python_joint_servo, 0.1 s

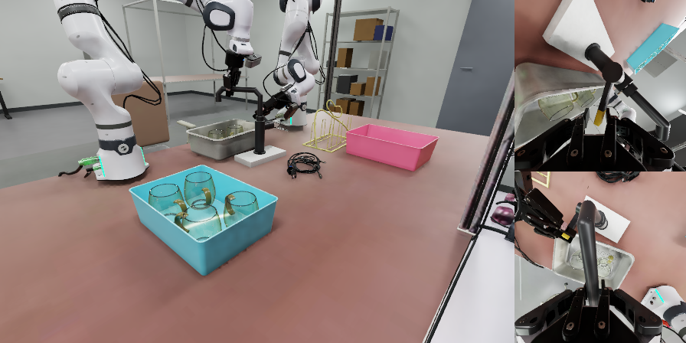R joints 12 -19 56 -131 31 109 26, 86 -75 279, -25 -2 -97, 44 -89 -10, 28. L joints -24 -2 -38 -160 -129 126 21, 129 48 177, -19 -90 -38, 69 -40 60, 34. Camera 990 -823 429, -64 65 -40, 71 70 1
right.servo_j([0.205, -0.340, 0.969, -2.279, 0.537, 1.911, 0.455])
right.gripper.move(0.028)
left.servo_j([-0.412, -0.034, -0.661, -2.786, -2.244, 2.204, 0.359])
left.gripper.move(0.034)

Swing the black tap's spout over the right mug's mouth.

right.servo_j([0.203, -0.328, 0.974, -2.270, 0.544, 1.912, 0.456])
left.servo_j([-0.414, -0.019, -0.664, -2.787, -2.242, 2.216, 0.363])
